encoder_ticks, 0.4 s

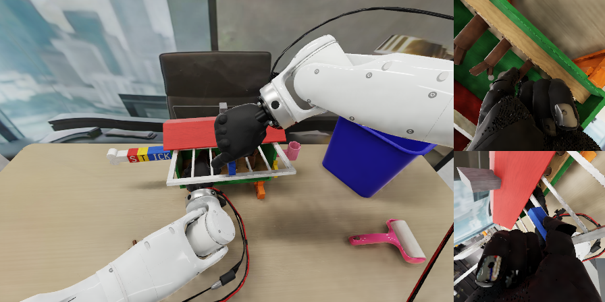R joints -1 -55 -5 -79 -83 -48 -36, 479 -10 259, 19 0 -98, 6 -100 1, 10, tips -14 -141 199, -12 -155 192, -21 -125 110, -6 -125 109, 8 -117 98. L joints 58 -80 -24 -63 -12 26 62, 595 31 120, 76 -61 -20, 62 79 -6, 11, tips -6 134 202, 0 150 192, -19 123 108, -9 124 94, 8 116 92. Camera 166 -8 612, 69 1 -72, 1 -100 0
2031,1420,1994,1147,1107,1498,1642,10,-14,-141,199,-12,-155,192,-21,-125,110,-6,-125,109,8,-117,98,2710,1138,1771,1334,1912,2340,2753,11,-6,134,202,0,150,192,-19,123,108,-9,124,94,8,116,92

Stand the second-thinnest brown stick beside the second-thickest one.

2031,1420,1994,1147,1107,1498,1642,0,-14,-141,199,-13,-155,193,-21,-125,110,-6,-125,109,8,-117,98,2712,1134,1774,1346,1915,2332,2753,0,-6,134,202,0,150,192,-19,123,108,-9,124,94,8,116,92
